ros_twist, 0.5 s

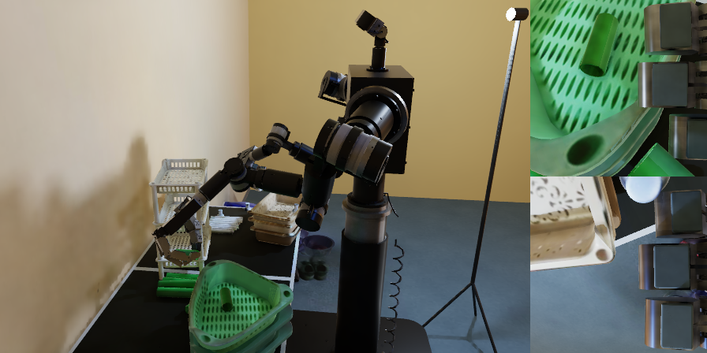R 380 -449 165, -70 -18 -69, -25 97 0, 15, tips -110 -69 128, -97 -97 123, -67 -106 120, -45 -125 114. L 465 270 202, -61 -2 -79, 19 96 -18, 16, tips -113 69 128, -103 105 122, -66 107 121, -45 126 114. Camera 72 1489 920, 13 -93 -34, -99 -14 0

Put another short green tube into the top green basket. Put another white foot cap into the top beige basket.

right_twist: {linear: {x: -0.172, y: 0.114, z: -0.004}, angular: {x: -0.06, y: 0.03, z: -0.12}}
right_gripper: {position: 0.014}
right_thumb: {thumb_x: 0.000, thumb_y: 0.000, thumb_z: 0.000}
right_index: {index_x: 0.000, index_y: 0.000, index_z: 0.000}
right_middle: {middle_x: 0.000, middle_y: 0.000, middle_z: 0.000}
right_ring: {ring_x: 0.000, ring_y: 0.000, ring_z: 0.000}
left_twist: {linear: {x: -0.207, y: 0.132, z: 0.025}, angular: {x: 0.21, y: 0.20, z: 0.40}}
left_gripper: {position: 0.015}
left_thumb: {thumb_x: 0.000, thumb_y: 0.000, thumb_z: 0.000}
left_index: {index_x: 0.000, index_y: 0.000, index_z: 0.000}
left_middle: {middle_x: 0.000, middle_y: 0.000, middle_z: 0.000}
left_ring: {ring_x: 0.000, ring_y: 0.000, ring_z: 0.000}
